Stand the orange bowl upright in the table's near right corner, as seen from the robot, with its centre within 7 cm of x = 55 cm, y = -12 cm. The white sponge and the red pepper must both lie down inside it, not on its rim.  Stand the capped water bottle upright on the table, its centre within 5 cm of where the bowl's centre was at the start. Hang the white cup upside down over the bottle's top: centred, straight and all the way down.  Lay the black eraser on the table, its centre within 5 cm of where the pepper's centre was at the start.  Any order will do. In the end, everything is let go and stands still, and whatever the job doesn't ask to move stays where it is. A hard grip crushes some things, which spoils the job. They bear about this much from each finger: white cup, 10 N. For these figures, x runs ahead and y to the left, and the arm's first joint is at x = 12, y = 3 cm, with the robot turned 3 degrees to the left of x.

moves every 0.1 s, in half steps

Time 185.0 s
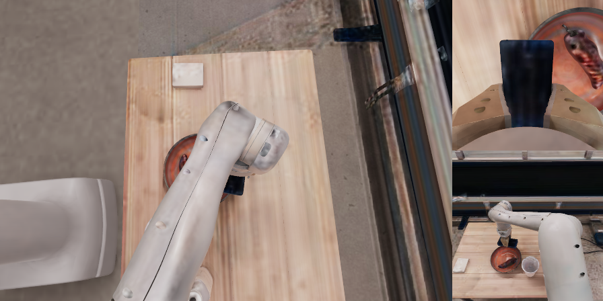C577 R501680285496600500401496510058e451573217

R352498695502440502490e513496595
R288494721500418496490e508492621
R329494677504438500490e505496596
R345488628504448498490e498494584
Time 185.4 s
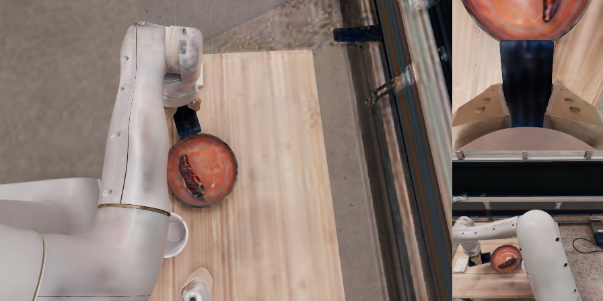C577 R469679319498600499405498467058e452572235

R338488612502444494490e494494584
R349486602504450498490e494496578
R438494537502480498490e496498532
R490500505
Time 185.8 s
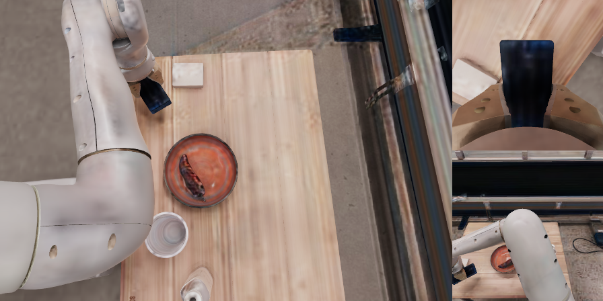C577 R448677333500600501416500445058e451571246

hold
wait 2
R500522500
R500542500
R498556498
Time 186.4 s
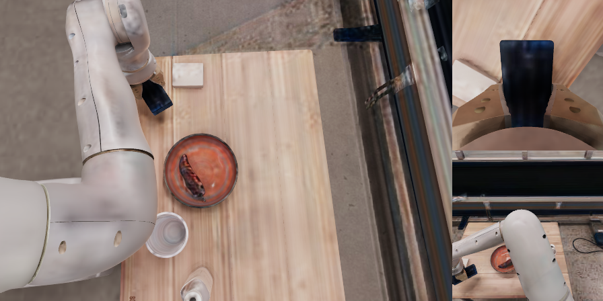C577 R448681333500600501416501445058e452573246

R496558498
R496558498
R498560498
R498560498
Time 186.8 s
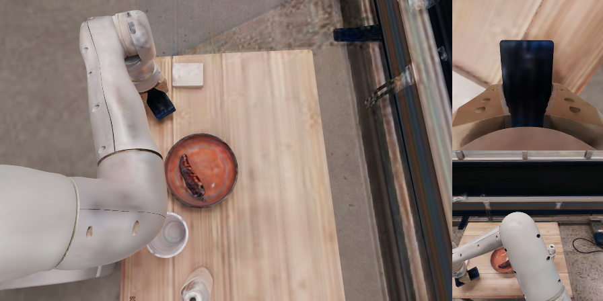C577 R448692333500600501416501445058e455579249

R496560498
R496550498
R496542496
R496526498498500502523
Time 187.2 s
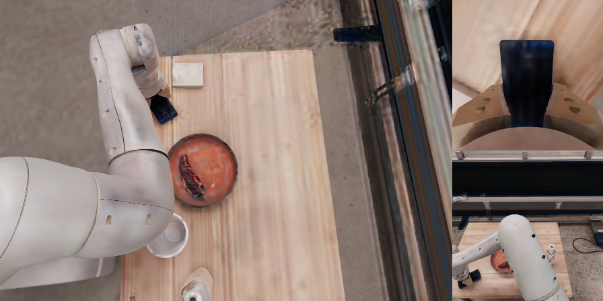C577 R448701333500600501416501445060e457583251

R496512498498500502523
R498504500500500500518
hold
hold
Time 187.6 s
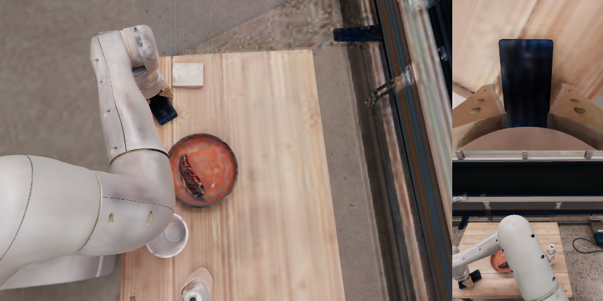C577 R447701333500600501416500445080e457584251

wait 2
R500482500
R502462502
R505450510500500500528
R507450516500500500528
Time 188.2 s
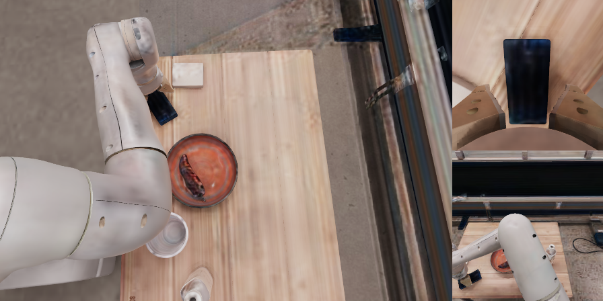C577 R448695334499600500416499445099e456581251

R507456524500500498540
R504462532502498498528
R501476522502498500515
R500490508
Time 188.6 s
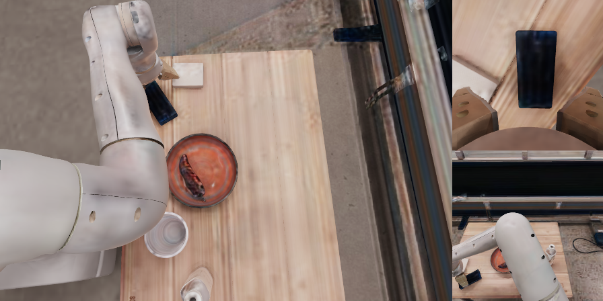C577 R449690338500600501416500445133e455579253

R500496502
R500496502
R500496502
R498496502
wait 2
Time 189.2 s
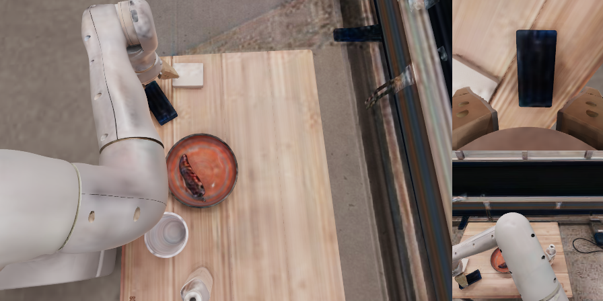C577 R449689338500600501417500445133e455579253

hold
R511502511500510500500e501504512
R542506538500534502500e504514536
R577514568498560502500e505528564
R592516581498570500500e504534580
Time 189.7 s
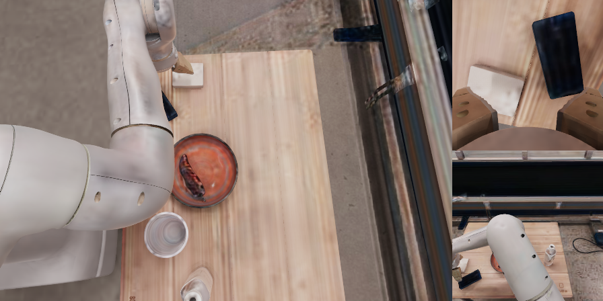C577 R460689348499600501403499474133e455581260

R584514576500562498500e500532578
R557510551500540498500e499522554
R523508521498516500500e499512526
R504506504
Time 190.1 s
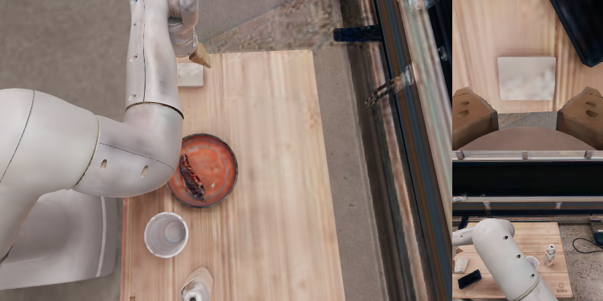C577 R469690357500600501400500498133e455585270

R500506498
R502504498
R502504496
hold
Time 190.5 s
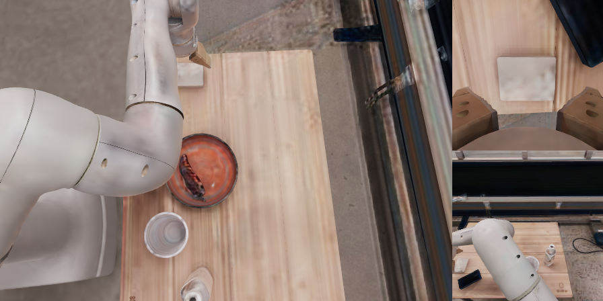C577 R469691357500600501400500499133e455586270

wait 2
R500520500
R500536502
R498548502
R498550504
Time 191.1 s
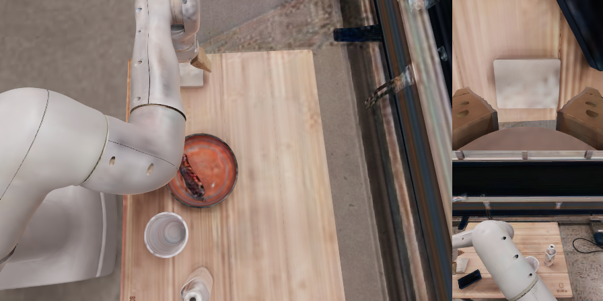C577 R470698357500600500400500499133e456589271

R498542502
R498534502
R500518502500498500460
R500506502500498500460
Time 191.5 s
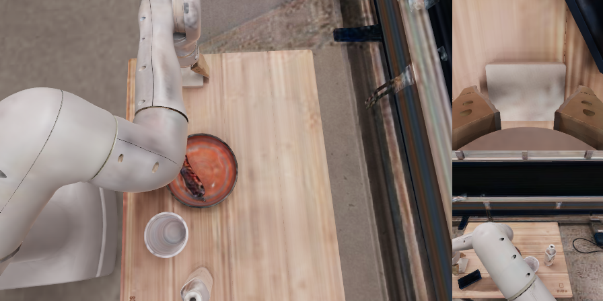C577 R469704357500600500400500498111e457592272

R500500504502500500460
R500500504502500500475
R500500502500500500485
R500498500500500500486
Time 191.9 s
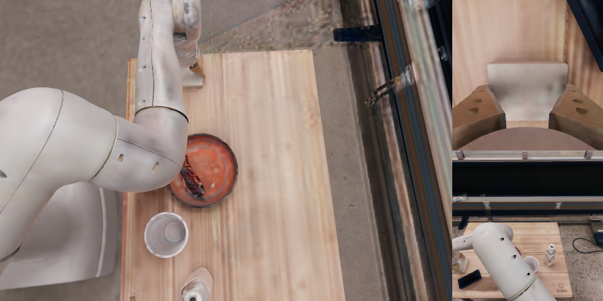C577 R469704357500600500400500498090e457592272

R500498500500500500486
R500500500500500500486
R496480498
R494458494
R491432484
R487416473
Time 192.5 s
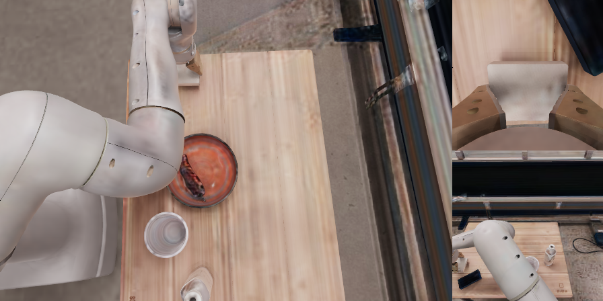C577 R467695355499600500400499498090e456587269

R489422473
R491434478
R495464486
R500486494
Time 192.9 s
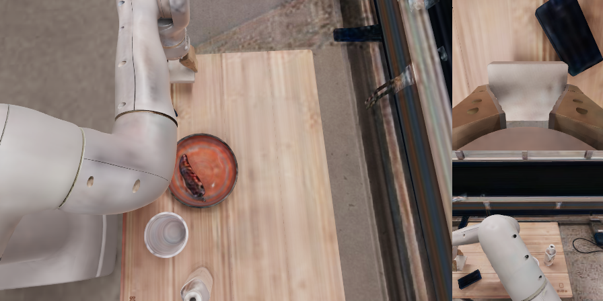C577 R466685351500600500400500498090e454580263

hold
hold
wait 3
R509498486500506500490e501498486
R531494446500524500490e507494448
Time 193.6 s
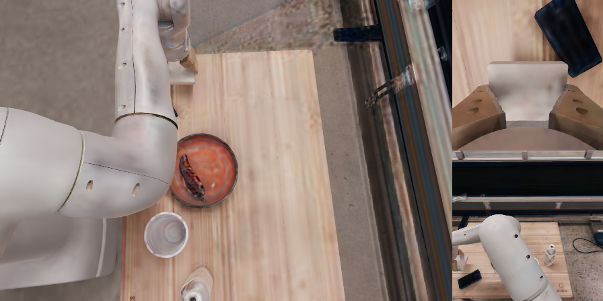C577 R466684349499600500400499503090e454579259

R558488393500546500490e509492398
R578482346500564500490e505488356
R580476316500576500490e495486332
R572474299500580498490e479486321
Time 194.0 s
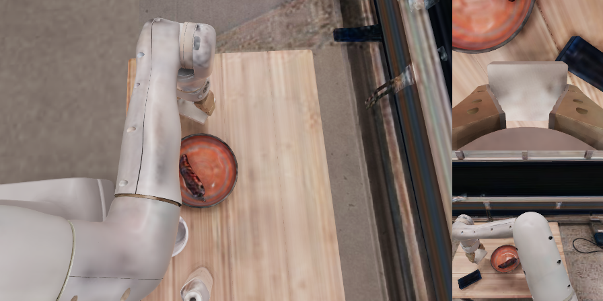C577 R480681318500600500413499549090e454577234

R556474303500576498490e465486328
R539476324500568500490e456486350
R525480361500554500490e458490384
R513488413500532498490e470494426
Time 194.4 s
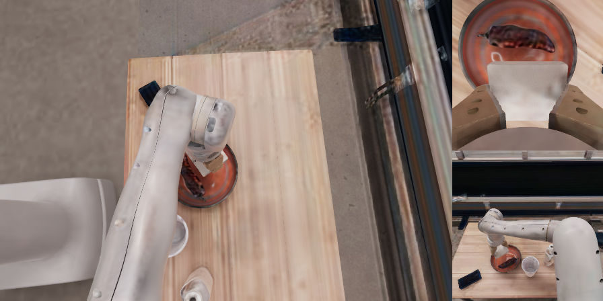C577 R487677287500600500442500582090e447575207

R504494462500512498490e486498467
R500498492
hold
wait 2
R502518500
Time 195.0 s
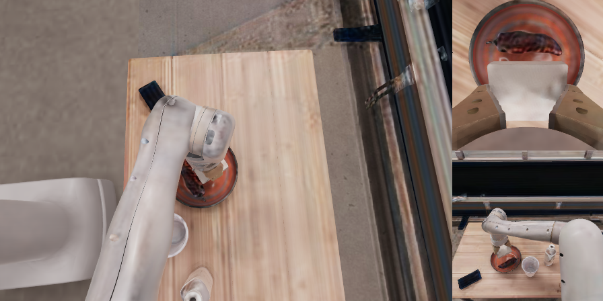C577 R487676285501600500445500583090e446575204

R502534500
R498548500
R498550500
R498552500
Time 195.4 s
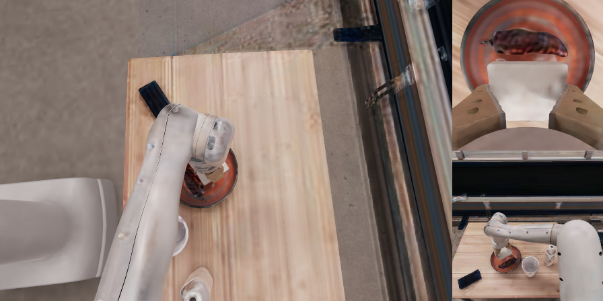C577 R488685284501600500445500583090e448579204

R498550500
R496550502
R498550502
R498544500
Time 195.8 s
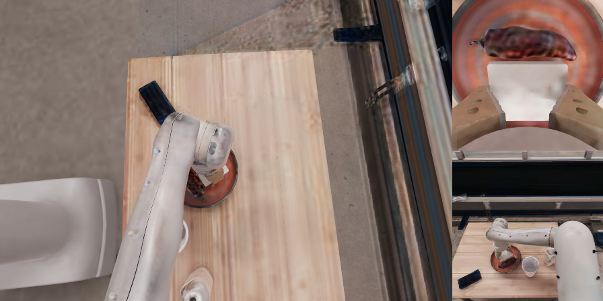C577 R488694284501600500445500583090e451583205

R498536500
R498520500500500502514
R498510502500500502513
R500504502500500500509
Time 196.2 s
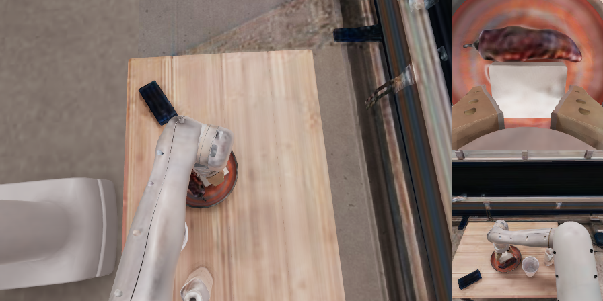C577 R487697284501600500445500583101e452585205

hold
hold
hold
R500480500
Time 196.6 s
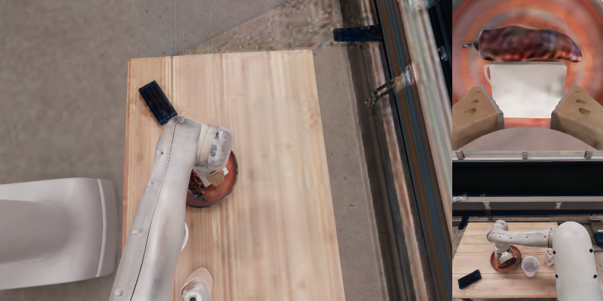C577 R487697284500600500445500583102e451585205

R500456500
R510428497500500500478
R520414493500500498478
R524420491502502498468
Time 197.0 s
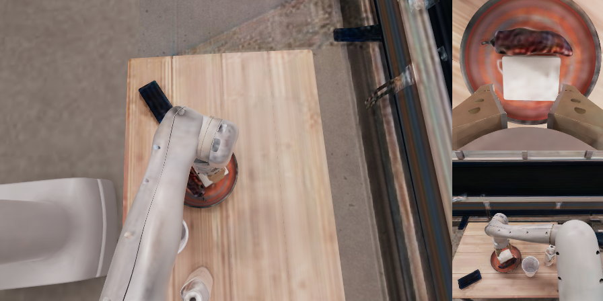C577 R489684284500600500445500583077e449579204

R524434491502502498478
R516464493500500498489
R506486498
R500496500
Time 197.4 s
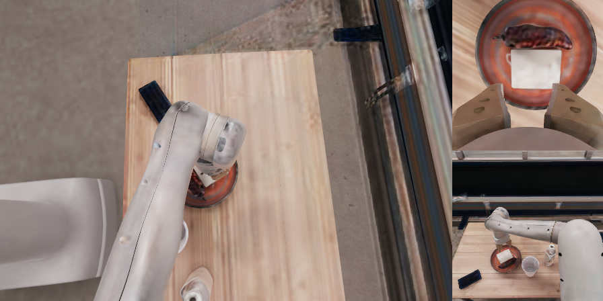C577 R491678283501600500445500583061e447576203

hold
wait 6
R500504492502500504500e498502494
R501512472507500512500e497506480
R507522444515500521500e492512460
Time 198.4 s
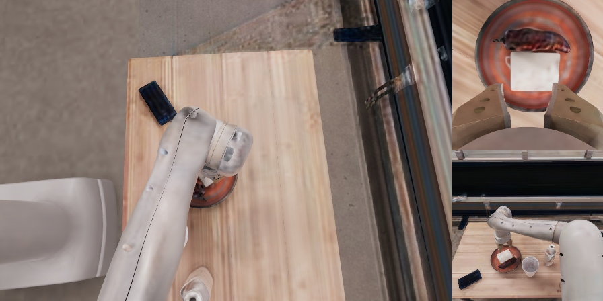C577 R491678280494600505443493582061e446577201

R512528423521502525500e487518445
R520526413527504523500e483522437
R524520413531506520500e481522435
R528514419531510514500e479518441
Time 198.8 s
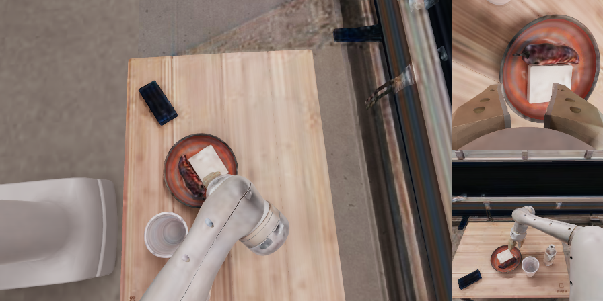C577 R494681266479594526446466577061e443580190

R528508431526510507500e482516453
R520506453514506503500e488512469
R509506478504504502500e497506488
R500506494
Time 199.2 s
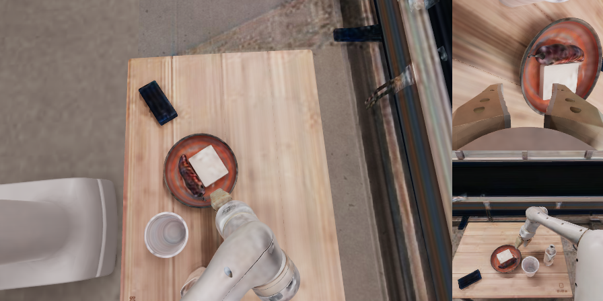C577 R497681259477591536450458576061e441582184

R500506496
R498504498
R498504498
R498504498
R498504500
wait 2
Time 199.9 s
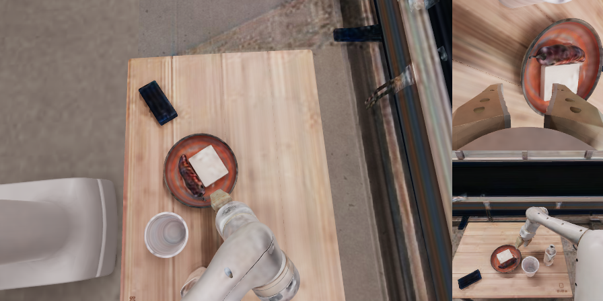C577 R497681258477591535450458576061e441582184

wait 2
R498520506
R495540512
R491552514
R491552516
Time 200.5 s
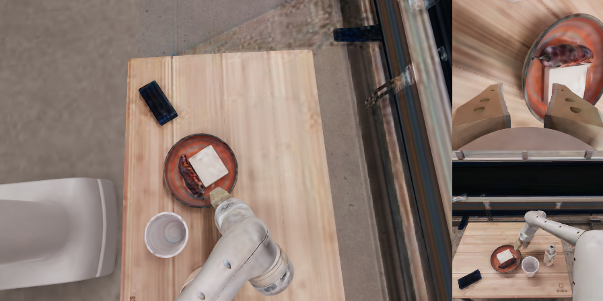C577 R496689261477591536450458576061e443585185

R493532510
R494524508
R496528508
R496522506
